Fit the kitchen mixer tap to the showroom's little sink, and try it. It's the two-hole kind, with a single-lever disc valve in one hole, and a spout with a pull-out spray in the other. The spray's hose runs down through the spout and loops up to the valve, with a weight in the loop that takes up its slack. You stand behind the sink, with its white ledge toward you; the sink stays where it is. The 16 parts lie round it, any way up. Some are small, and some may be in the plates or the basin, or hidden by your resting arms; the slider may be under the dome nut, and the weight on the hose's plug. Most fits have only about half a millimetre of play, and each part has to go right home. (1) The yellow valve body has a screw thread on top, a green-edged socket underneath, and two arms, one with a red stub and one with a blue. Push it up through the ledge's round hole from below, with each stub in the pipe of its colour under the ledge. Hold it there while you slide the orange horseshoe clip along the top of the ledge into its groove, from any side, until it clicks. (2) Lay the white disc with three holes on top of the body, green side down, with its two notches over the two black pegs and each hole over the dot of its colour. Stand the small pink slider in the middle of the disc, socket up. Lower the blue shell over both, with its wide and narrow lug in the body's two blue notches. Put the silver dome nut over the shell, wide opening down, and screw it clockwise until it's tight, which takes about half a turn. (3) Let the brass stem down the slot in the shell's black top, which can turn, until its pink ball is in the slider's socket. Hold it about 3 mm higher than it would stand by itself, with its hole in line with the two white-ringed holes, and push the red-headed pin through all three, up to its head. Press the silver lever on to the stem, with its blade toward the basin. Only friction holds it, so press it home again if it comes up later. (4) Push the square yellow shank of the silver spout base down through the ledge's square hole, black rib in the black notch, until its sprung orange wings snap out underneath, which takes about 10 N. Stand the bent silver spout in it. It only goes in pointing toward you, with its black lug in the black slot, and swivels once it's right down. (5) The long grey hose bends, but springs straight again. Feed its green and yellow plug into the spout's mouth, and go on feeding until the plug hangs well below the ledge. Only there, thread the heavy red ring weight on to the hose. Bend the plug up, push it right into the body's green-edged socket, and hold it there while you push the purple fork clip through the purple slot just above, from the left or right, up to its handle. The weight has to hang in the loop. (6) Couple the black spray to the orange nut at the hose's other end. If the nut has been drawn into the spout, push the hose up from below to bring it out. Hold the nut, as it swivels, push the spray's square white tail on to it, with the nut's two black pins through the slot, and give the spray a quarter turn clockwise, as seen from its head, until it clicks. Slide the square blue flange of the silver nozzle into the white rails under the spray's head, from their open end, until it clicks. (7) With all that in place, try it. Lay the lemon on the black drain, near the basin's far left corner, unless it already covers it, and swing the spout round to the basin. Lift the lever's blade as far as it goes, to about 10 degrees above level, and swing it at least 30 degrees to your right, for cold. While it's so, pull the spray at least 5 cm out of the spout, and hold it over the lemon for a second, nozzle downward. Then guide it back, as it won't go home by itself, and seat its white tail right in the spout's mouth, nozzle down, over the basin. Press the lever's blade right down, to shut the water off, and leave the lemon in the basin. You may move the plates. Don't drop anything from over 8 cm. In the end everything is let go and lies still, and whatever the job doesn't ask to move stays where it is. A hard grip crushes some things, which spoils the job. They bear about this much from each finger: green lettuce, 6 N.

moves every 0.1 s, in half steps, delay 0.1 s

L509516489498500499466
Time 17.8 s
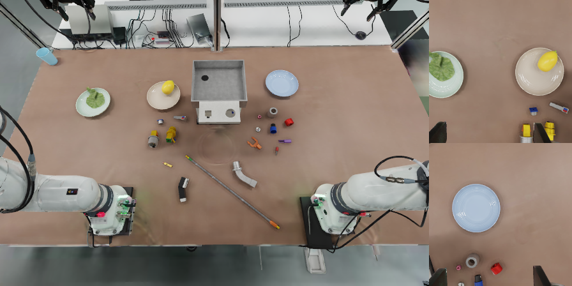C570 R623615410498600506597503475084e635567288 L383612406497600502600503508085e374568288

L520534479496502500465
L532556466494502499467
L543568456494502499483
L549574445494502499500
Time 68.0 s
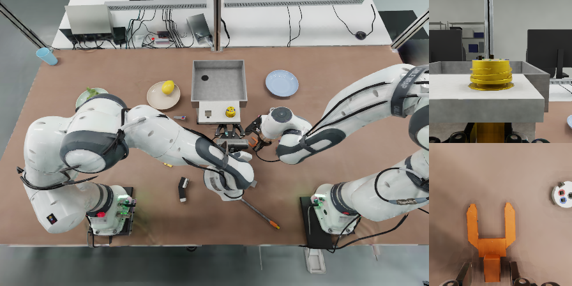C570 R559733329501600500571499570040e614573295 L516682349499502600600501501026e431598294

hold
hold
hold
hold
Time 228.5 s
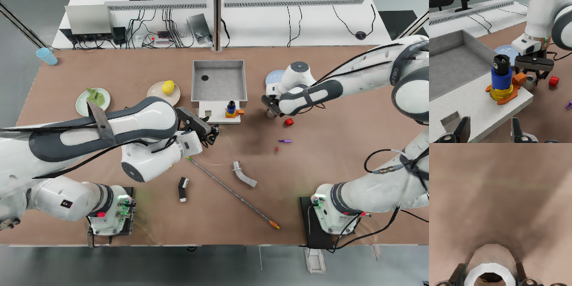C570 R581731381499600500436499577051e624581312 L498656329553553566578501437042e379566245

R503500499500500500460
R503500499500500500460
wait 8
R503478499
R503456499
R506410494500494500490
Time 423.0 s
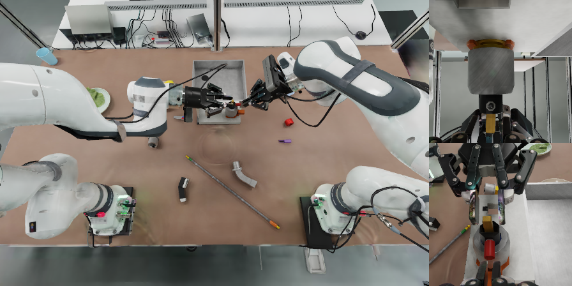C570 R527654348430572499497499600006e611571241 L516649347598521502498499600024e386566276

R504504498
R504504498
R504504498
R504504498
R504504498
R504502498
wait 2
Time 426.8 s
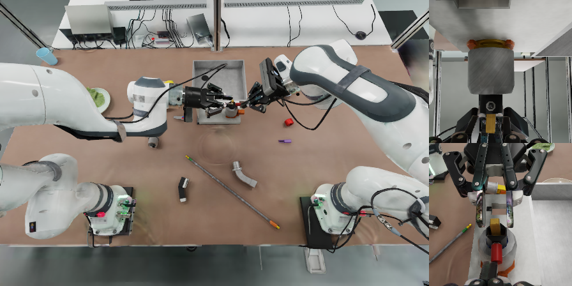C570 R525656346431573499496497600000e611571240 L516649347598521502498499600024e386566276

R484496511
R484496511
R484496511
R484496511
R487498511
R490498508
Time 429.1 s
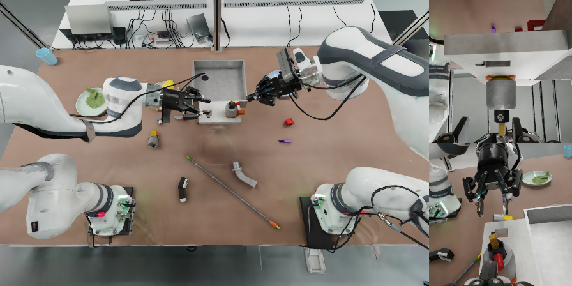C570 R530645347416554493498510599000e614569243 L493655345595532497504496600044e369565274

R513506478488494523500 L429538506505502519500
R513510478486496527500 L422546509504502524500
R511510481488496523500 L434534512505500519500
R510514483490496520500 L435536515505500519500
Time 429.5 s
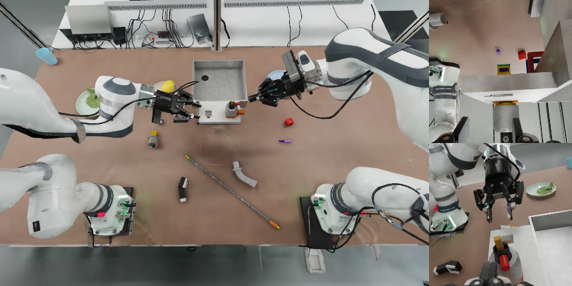C570 R531645346412546490497516599000e616568245 L484662344591540495508495600044e365565274

R509516482491496518500 L432542515505500522500
R509518482491496518500 L426550519506500525500
R509516482493496515500 L440538518505498519500
R510516483495498513500 L441540521505500519500
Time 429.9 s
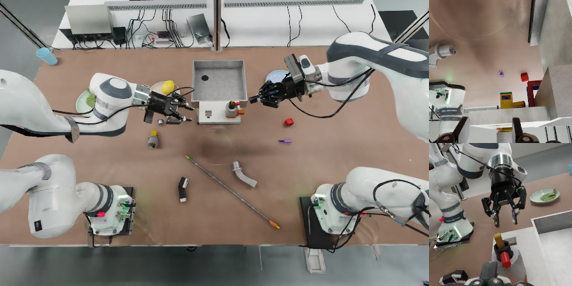C570 R532647346408537488497523597000e618567250 L474671345585552493511495599044e364565273

R509516482495498513500 L437546523504500524500
R509518482495498513500 L430556528504500528500
R509516482497498510500 L443546529504498524500
R509516482498498511500 L444554534504500524500
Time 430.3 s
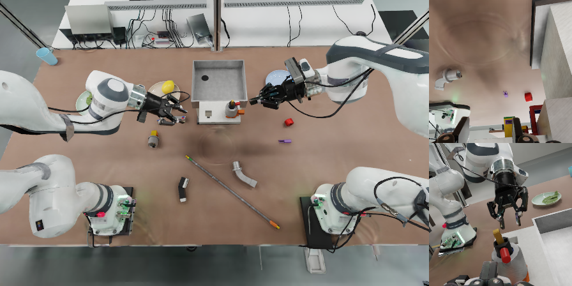C570 R533649346406533488497527596000e619566253 L465677346579561491515495599044e363565273

R509514485498498511500 L444566539504500528500
R510514483498498511500 L438580545505500534500
R509512485499498509500 L449568542504500528500
R508512484500498507500 L452572548503500530500
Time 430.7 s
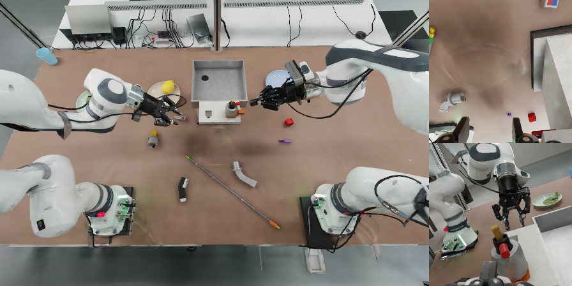C570 R533650346406530488497529596000e620566256 L457685348572569490518496598044e366565274

R508512484500498507500 L454574557504500533500
R508512484500498507500 L451582566503502537500
R508510484500496507500 L462568563505500531500
R508510484500496507500 L468574569504502533500
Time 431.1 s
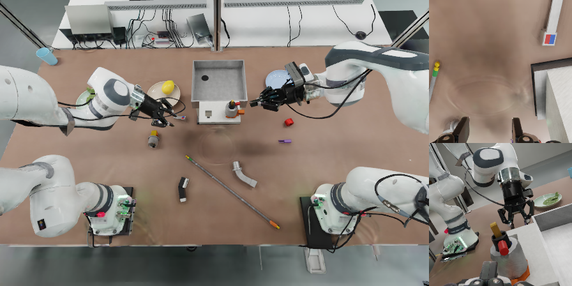C570 R533651346405529488497531595000e620565257 L451693350563577488521497598044e371565276

R509510485500496507500 L473580572503502534500
R509510485503498507500 L473588580503504537500
R508508486503498507500 L479572569503502530500
R509508485503498507500 L490574571500504531500
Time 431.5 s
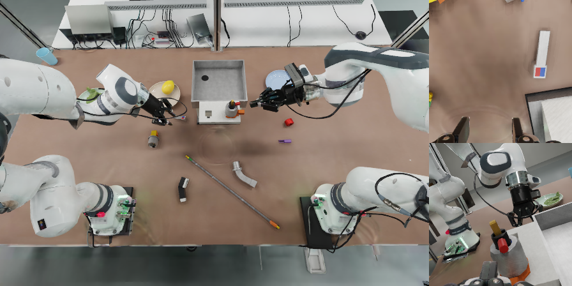C570 R533652346405528487497532595000e621565259 L446703356552585488523499597044e382567281

R509508485501498505500 L501572568500504528500
R509508485501498505500 L506560560500504523500e584540550
R508508486503498507500 L515558556499504521500e578544549
R508506486503498507500 L517554552499502518500
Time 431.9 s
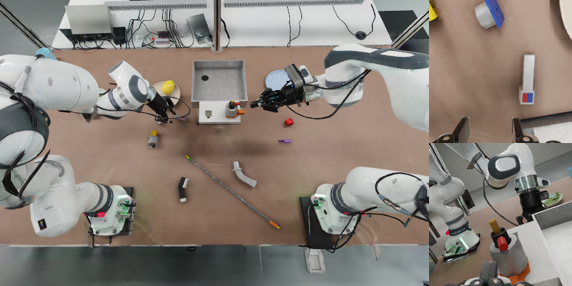C570 R534653345405528487497533594000e621565259 L445711363540591488526501597044e395571286

R508506486503498507500 L514542546499500513500
R508506486504496505500 L517536541498500511500
R508504486504496505500 L519532535498500508500
R508504486504496505500 L519526530499500506500
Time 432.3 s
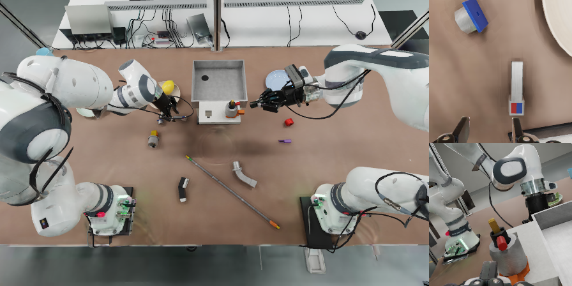C570 R534653346405527488497533594000e621565260 L447716368534593487527503596044e402575290

R508504486504496505500 L517526529499500506500
R507504485504496505500 L517526526499500506500
R507504485504496505500 L513524524497500505500
R507504485504496505500 L514524523
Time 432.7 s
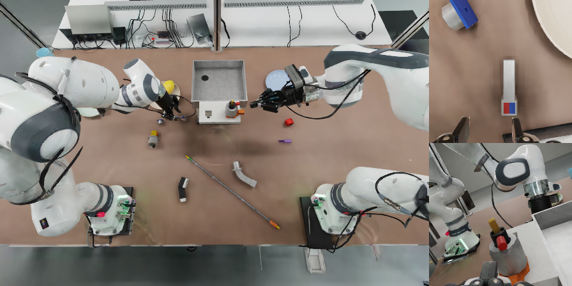C570 R534653346405527488497533594000e621565260 L449717370532594487528503596044e405577291

R507504485504496505500 L513524522497500505500
R507504485502496504500 L513522522
R508504486 L513522522
R506504490 L511522521
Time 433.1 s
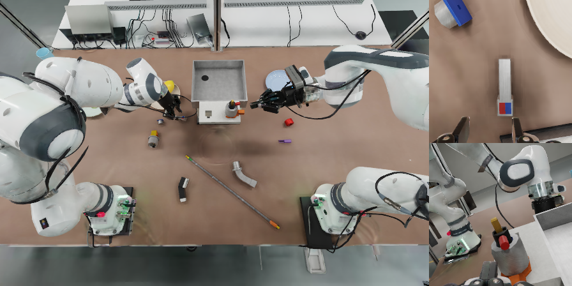C570 R534654345404526487496532595000e621565260 L450718371531594487529504596044e407578292

R505502491 L510522518
R502502492 L507520516
R502502492 L508518514
R502502492 L506518513
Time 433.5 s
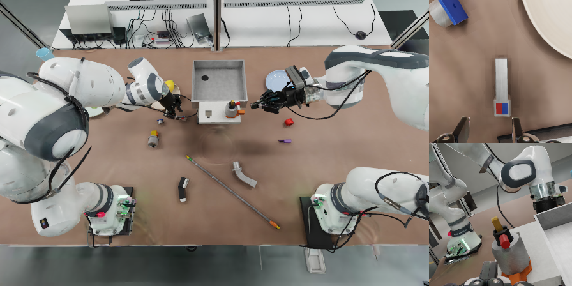C570 R534654345404526487496533594000e621565260 L451719372530594487529504596044e408578293

R502502492 L506516513
R502502492 L506518513
R502502492 L506518513
R501502494 L506518513
R501502494 L506518513
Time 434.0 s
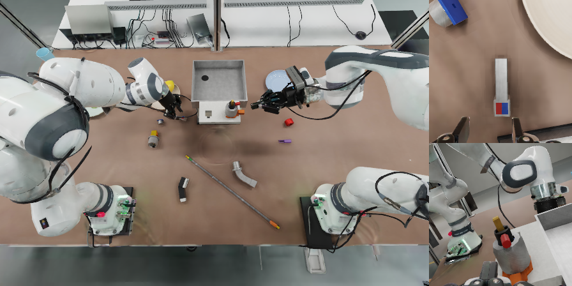C570 R535654344404525487495532595000e621565260 L451719372530594487529504596044e408579293

R500502496 L506518513
R500502496 L504516512
R500502496 L504512509
R500502496 L503506507
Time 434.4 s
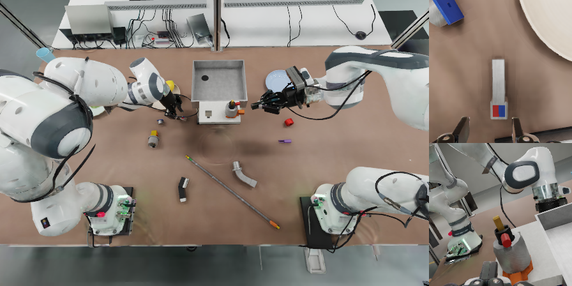C570 R535654344404525487495532595000e621565260 L451721373530594486528505596044e409580294

hold
hold
hold
hold
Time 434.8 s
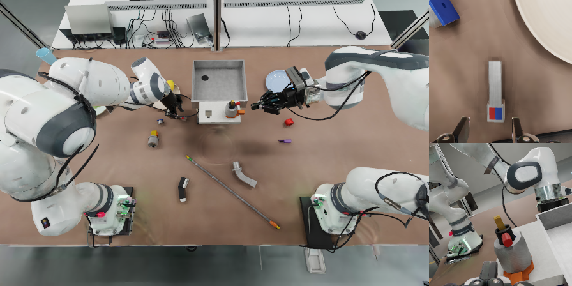C570 R535654344404525486495532595000e621565260 L451721374529595486528505596044e410581295

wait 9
L502510497
L505522496
L507534497503500499500
L507542500
L504540505
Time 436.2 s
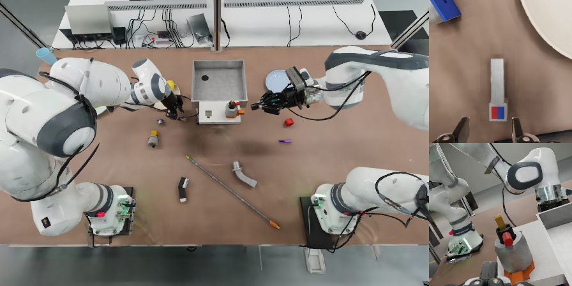C570 R535654344404525486495532595000e621565260 L452723372529594485528506596044e410581296

L504540509505500499500
L504536512508500498500
L505532515508500498500
L503530514508500498500
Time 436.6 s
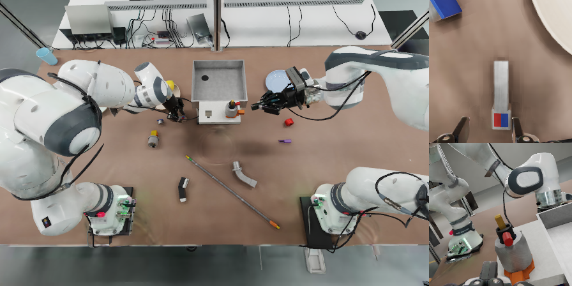C570 R535654343404525486495532595000e621565260 L453726371529594485528507596044e412583297

L503528514507500497500
L503528514507500497500
L502526515508502498500
L502524515508502498500
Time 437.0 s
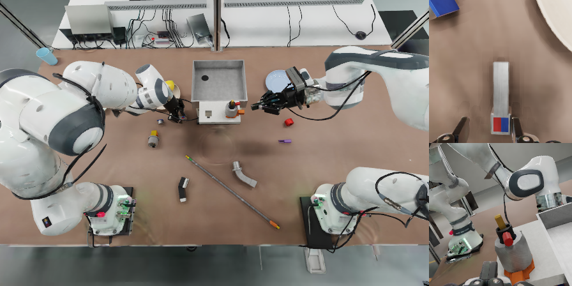C570 R535654343404525486495532595000e621565260 L453728371530594485527507596044e413584297

L502522515507500500500
L502520515507500500500
L501518514507500500500
L501516514505500499500
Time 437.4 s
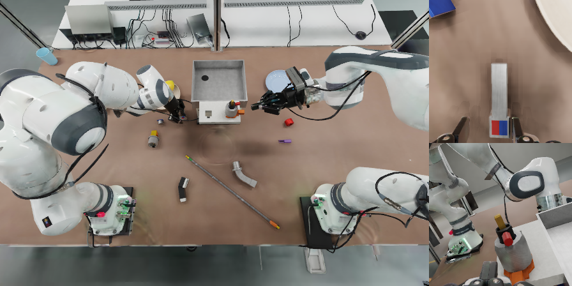C570 R535654344404525486495532595000e621565260 L453729371530594485528506596044e413584298

L502516513505500499500
L502516513507500497500
L502516513507500497500
L500516512505500499500
L499514513507500500500
L500514512507500500500
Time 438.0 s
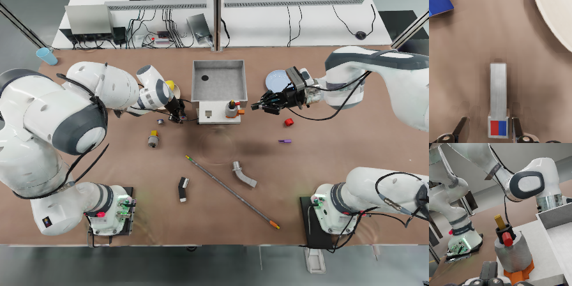C570 R535654344404526486495532595000e621565260 L454730371530594485528506596044e413585298

L500514512507500500500
L500514512507500500500
L500514512507500500500
L500514512505500499500
L499514509
L500512504
L501508505
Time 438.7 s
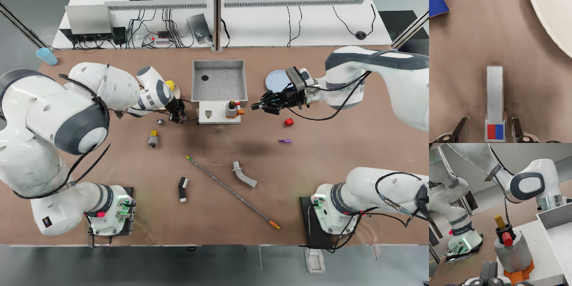C570 R535654344404526486495532595000e621565260 L453731372530594487527505596044e414585298

L501504505
L501504505
L501504505
L500504504
L500504504
L500504504
L500504504
L500504504
L501504503
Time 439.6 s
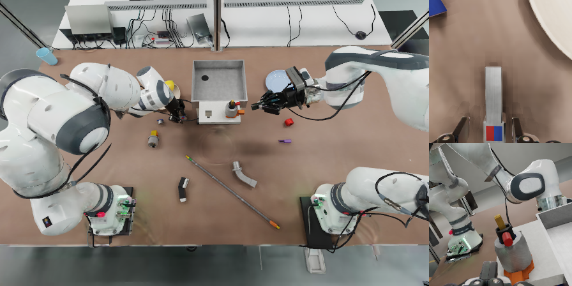C570 R535654344404526486495532595000e621565260 L454731373530594487528504596044e414585299

hold
hold
hold
hold
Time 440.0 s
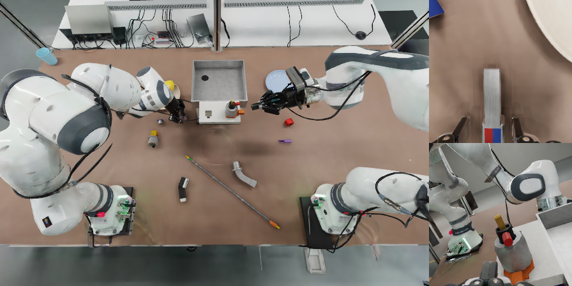C570 R535654344404526486495532595000e621565260 L454732373531594488528504596044e415586299

hold
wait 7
L497500501500500500460
L497500501500500500460
L497500501500500500460
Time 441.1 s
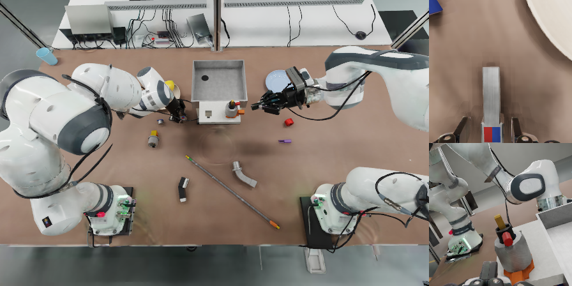C570 R535654344404526486495532595000e621565260 L454732373531594488528503596043e415586299

L497500501500500500473
L497500501500500500478
L497500501500500500478
L497500501500500500478
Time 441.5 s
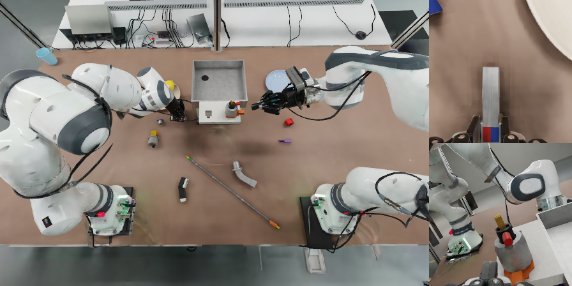C570 R535654344404526486495532595000e621565260 L454732373531594488528503596022e415586298

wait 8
L499478497
L499456497
L485414482502508501490
L473376463502516504490
L469348430504526505490
L478374424500520500490
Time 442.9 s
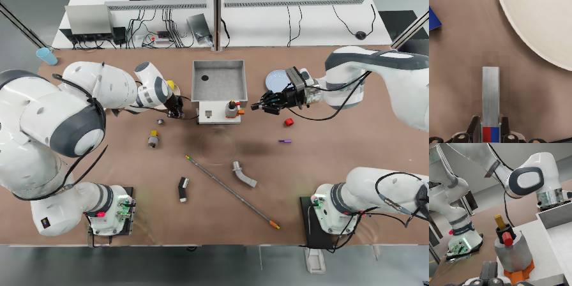C570 R535654344404526486495532595000e621565260 L452726375527596490532501595022e413583296

L480374404500526500490
L490374396501536503490
L502362396503542507490
L526348402507546504490
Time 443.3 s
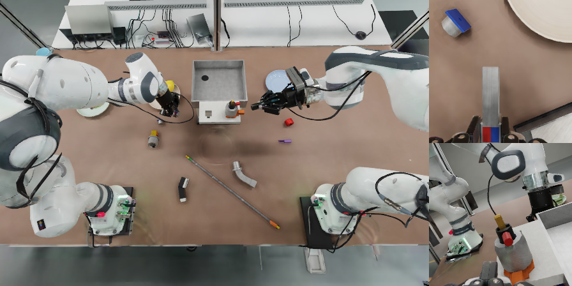C570 R535654344404526486495532595000e621565260 L449707367521597489549499587022e397572286

L525384424504532500490
L529384429506532501490
L538388437506536506490
L558374439509540508490
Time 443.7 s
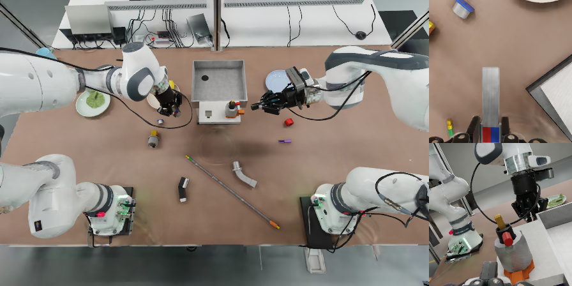C570 R535654344404526486495532595000e621565260 L454690357517598489566497575022e382566279

L580364448511542509490
L592358460513540510490
L598364473514538511490
L600372481516538512490
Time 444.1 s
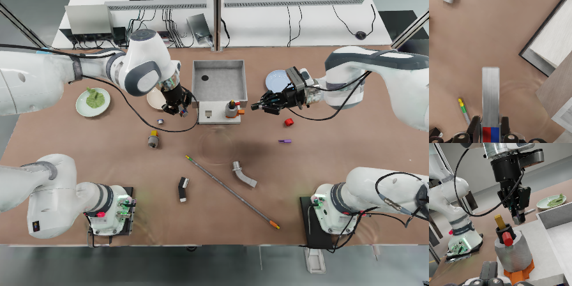C570 R535654344404526486495532595000e621565260 L467673349513599489582496558022e378565275

L606382491515536514490
L609392500517536515490
L617402512516534516490
L624408519517534517490
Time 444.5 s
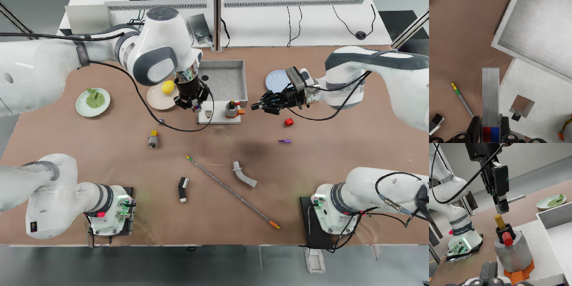C570 R535654344404526486495532595000e621565260 L481657344510599491590495543022e382565275

L615422522516528516490
L605434523513524513490
L576452520510516511490
L563460519507512509490
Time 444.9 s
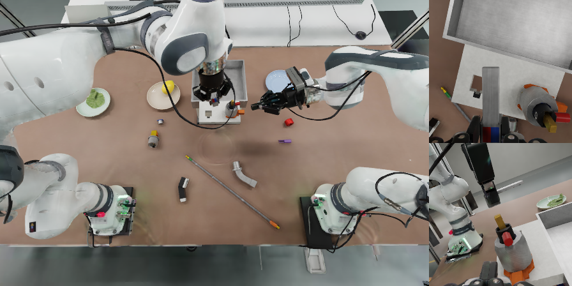C570 R535654344404526486495532595000e621565260 L501645344504600497597497526022e398569276

L554464516503508507490e558530523
L540468515502506504490e544524524
L536474514502504504490
L528480519
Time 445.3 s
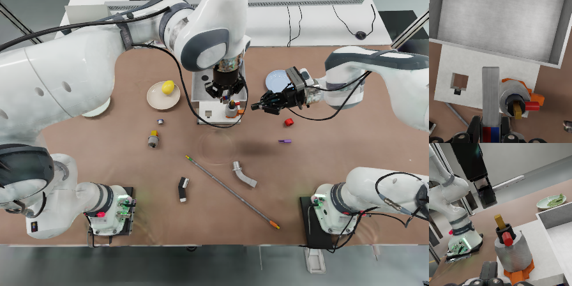C570 R535654344404526486495532595000e621565260 L509642345502600499598498520022e407573277

L520484517502502504490
L519488516
L515492514502502504490
L512492512
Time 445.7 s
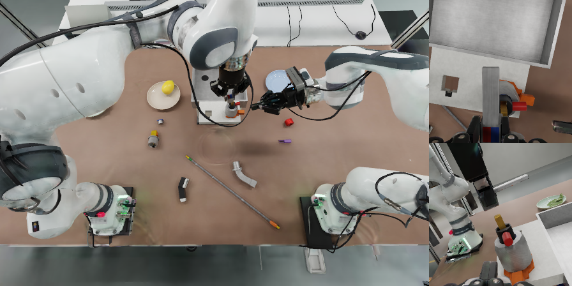C570 R535654344404526486495532595000e621565260 L513642346501600500598499518022e411575279

L507492511
L507494511
L505494510
L504494509
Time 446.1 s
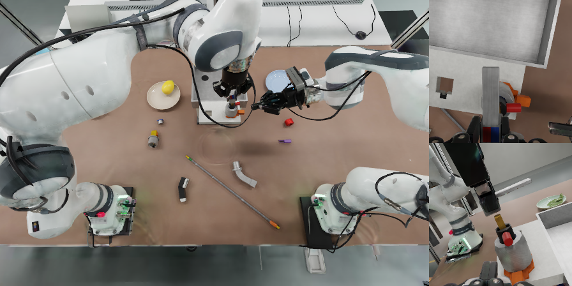C570 R535654344404526486495532595000e621565260 L515644346501600501598499517022e413576279

L504492509499500502490
L504490509
L501488510
L499486509
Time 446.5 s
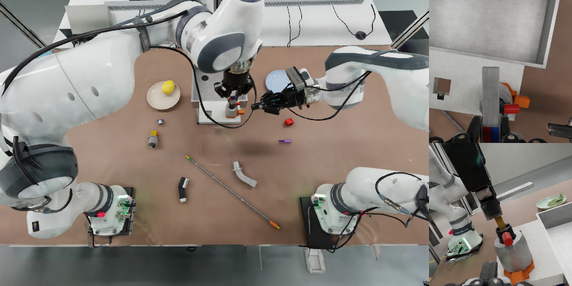C570 R535654344404526486495532595000e621565260 L516645346500600501599500517022e414577279

L498486508
L498486508
L498486508
L498486508
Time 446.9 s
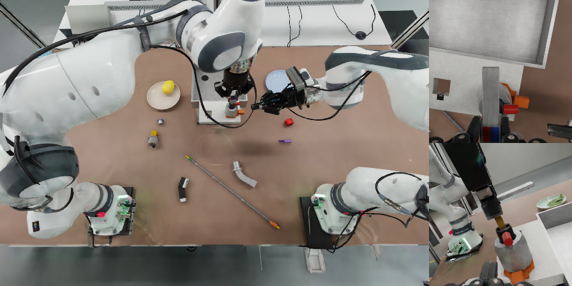C570 R535654344404526486495532595000e621565260 L516644346500600501599500516022e414577280

L499490506
L500490504
L498492503
L498490503
L497490505
L497490505
L497490505
L497490505
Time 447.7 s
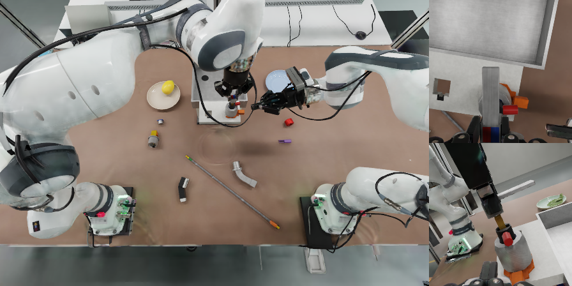C570 R535654344404526486495532595000e621565260 L516644347500600501599500517022e414577280

L500492504
L500494504
hold
hold
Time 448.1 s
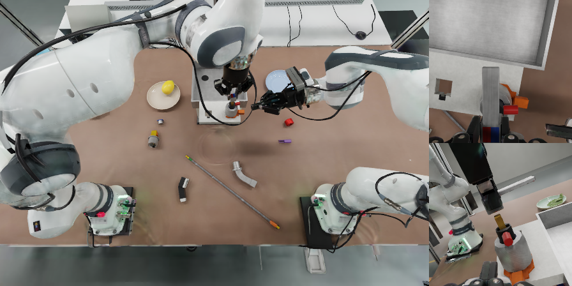C570 R535654344404526486495532595000e621565260 L516643347500600500599500517022e414578281

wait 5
L499502497504498500490
L501506494508496498490
L500506496508496498490
L499504497508496498490
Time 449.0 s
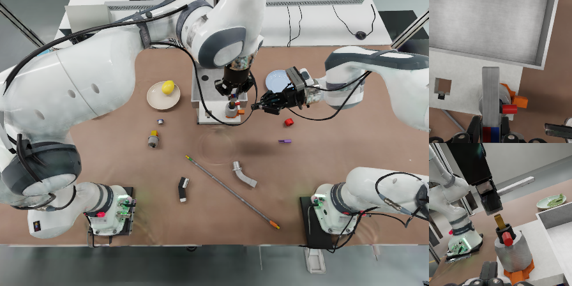C570 R535654344404526486495532595000e621565260 L516643347500600500598500518022e415578281

L497506498507498500490
L494506499505498499490
L495506497
L495506497
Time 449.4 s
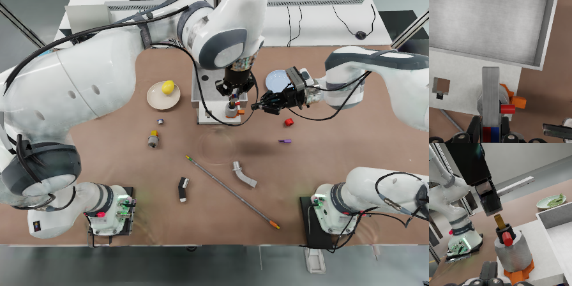C570 R535654344404526486495532595000e621565260 L517643347500600501598500518022e415578280

L495506497
L495506497
L495506497
L493504496
L490502494
L487498495
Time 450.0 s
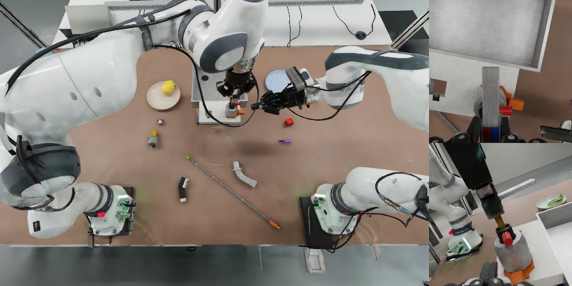C570 R535654344404526486495532595000e621565260 L518644347501600503598499519022e415578280

L488496497
L488494500
L490496501
L490496501
